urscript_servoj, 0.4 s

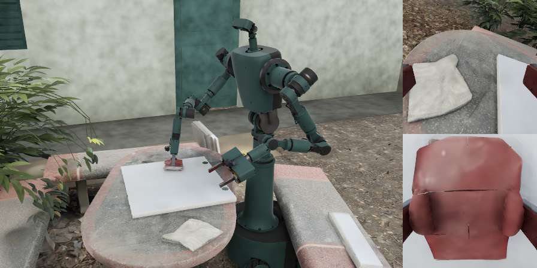R joints 150 -98 20 63 36 -87 -96, 427 -111 70, 12 2 -99, -33 -94 -6, 71. L joints -62 -97 105 -140 22 36 -25, 391 427 217, 92 1 -39, 13 -95 27, 86. Camera 912 1682 902, -32 -88 -34, -94 34 0
servoj([2.6106, -1.7161, 0.3438, 1.1027, 0.6281, -1.5114, -1.6826]) # right
rq_move(45) # right
servoj([-1.0810, -1.6899, 1.8296, -2.4514, 0.3916, 0.6247, -0.4444]) # left
rq_move(0) # left

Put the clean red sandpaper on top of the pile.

servoj([2.5823, -1.7391, 0.3864, 1.0744, 0.5787, -1.5129, -1.7131]) # right
rq_move(62) # right
